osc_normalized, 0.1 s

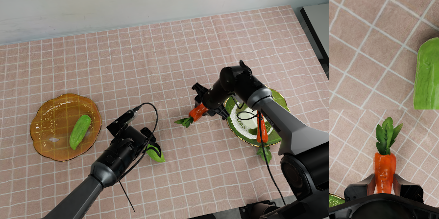R 371 -184 83, 1 21 -98, 83 54 13, 30. L 275 72 86, 8 9 -99, 49 -87 -4, 99. Camera 153 3 767, 33 -8 -94, -20 -98 2

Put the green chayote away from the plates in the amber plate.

[-0.028, -0.084, -0.009, 0.004, 0.009, -0.003, 1.00, 0.005, -0.059, -0.050, 0.004, 0.005, 0.013, -0.96]
